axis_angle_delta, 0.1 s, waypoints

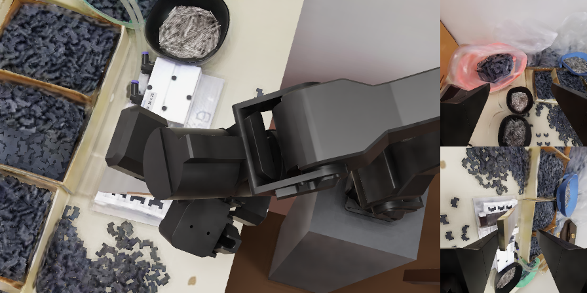R 254 -147 125, 62 0 -79, 79 0 62, 52. L 358 213 279, 77 -2 -64, -1 -100 2, 86. Camera 143 -2 756, 8 -29 -95, -96 -26 -1

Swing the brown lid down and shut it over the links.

right position: -0.8 0.2 -0.8; rotation: -0.06 1.00 0.01 2.3; gripper: 5.2
left position: 0.0 0.0 0.0; rotation: 0.05 -1.00 -0.04 0.1
